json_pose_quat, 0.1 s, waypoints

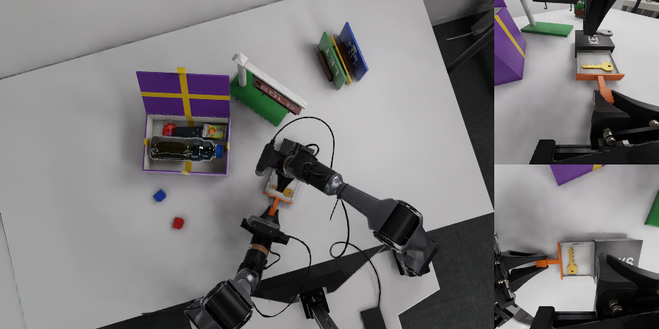R 328 -20 70, 11 11 -99, 78 -63 1, 9. L 216 42 18, 65 -50 -57, -61 -79 -1, 18. Camera 223 105 1470, 10 -2 -99, -27 -96 -1
{"right": {"position": [0.328, -0.020, 0.070], "rotation": [0.029, -0.899, -0.431, -0.072], "gripper": 0.009}, "left": {"position": [0.216, 0.042, 0.018], "rotation": [0.147, 0.838, -0.289, 0.440], "gripper": 0.018}}

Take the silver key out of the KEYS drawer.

{"right": {"position": [0.340, -0.032, 0.058], "rotation": [0.033, -0.897, -0.437, -0.063], "gripper": 0.000}, "left": {"position": [0.216, 0.043, 0.017], "rotation": [0.146, 0.837, -0.290, 0.440], "gripper": 0.005}}
